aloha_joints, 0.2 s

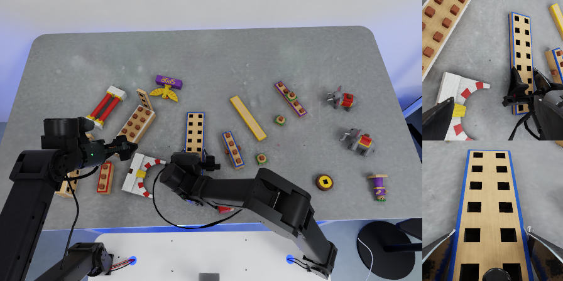R joints 63 124 69 6 52 43, 336 47 16, 87 -2 -50, -2 -100 -1, 63. L joints 1 66 58 -51 26 -13, 280 226 180, 45 -44 -78, -4 -88 48, 76. Camera 5 -8 847, 41 0 -91, -1 -100 0
[0.025, 1.148, 1.014, -0.881, 0.454, -0.221, 0.87, 1.102, 2.162, 1.197, 0.098, 0.913, 0.753, 0.72]

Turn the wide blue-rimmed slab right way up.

[-0.008, 1.173, 1.019, -0.898, 0.405, -0.223, 0.87, 1.102, 2.164, 1.199, 0.083, 0.908, 0.760, 0.88]
